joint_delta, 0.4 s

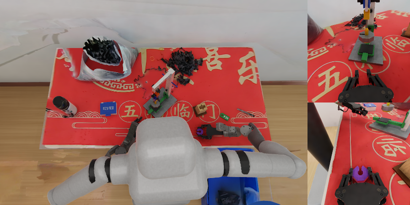R joints -15 68 -39 -79 34 -45 49, 192 -244 15, 12 91 -39, 99 -12 2, 40. L joints 29 50 42 -116 -20 -11 20, 280 97 45, 81 -49 -33, -52 -86 0, 22. Camera 0 44 1200, 32 -1 -95, -5 -100 0

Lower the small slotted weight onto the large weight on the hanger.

R493516502483506502492460 L500500500500500500500501
